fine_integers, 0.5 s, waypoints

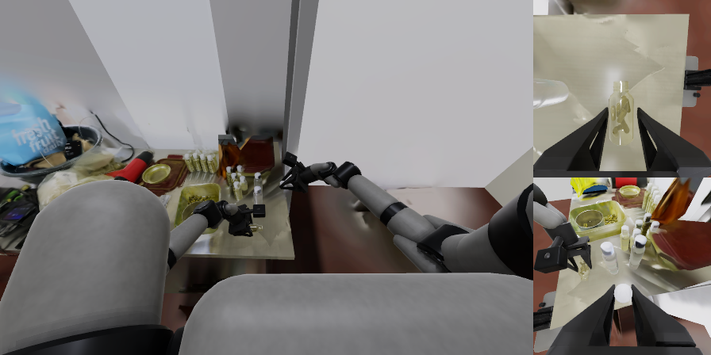R 567 -4 143, 17 76 -63, 97 -22 0, 24. L 451 122 17, 1 -44 -90, -100 -4 0, 44. Base. Camera 64 58 706, 69 0 -72, 0 -100 0
56695,-393,14338,-18992,-15115,-9080,2411,45107,12164,1658,20047,-19314,4642,4421,0,0,0

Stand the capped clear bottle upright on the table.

56695,-393,14339,-19001,-15105,-9083,1968,45019,11964,2012,21919,-21223,1450,4480,-17,11,1
